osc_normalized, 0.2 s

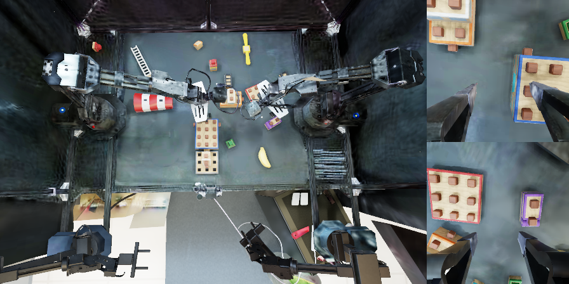R 8 -231 98, 1 3 -100, -87 -50 -2, 53. L -4 4 112, 1 -39 -92, -99 -10 4, 55. Camera -310 -5 1035, 19 -1 -98, -1 -100 1

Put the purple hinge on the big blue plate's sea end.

[-0.098, -0.119, -0.091, -0.003, 0.002, 0.010, -0.68, 0.002, -0.001, 0.000, 0.000, 0.000, 0.000, -0.66]
